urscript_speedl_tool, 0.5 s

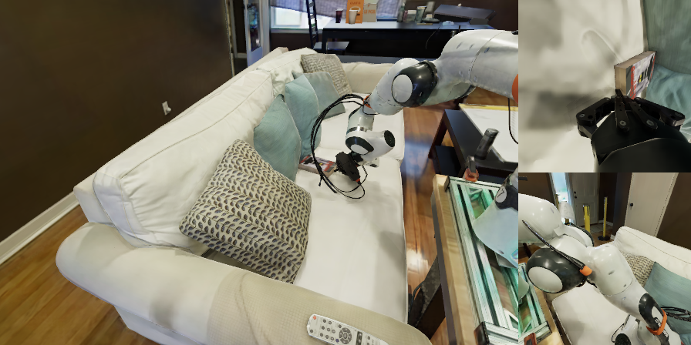R 347 784 1103, -38 77 51, -49 -64 59, 0. Camera 961, -2 58 82, 100 4 0

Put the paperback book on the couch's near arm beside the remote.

speedl(in_tool([0.004, 0.062, -0.053, 0.06, -0.13, -0.17]), a=5)
rq_move(140)
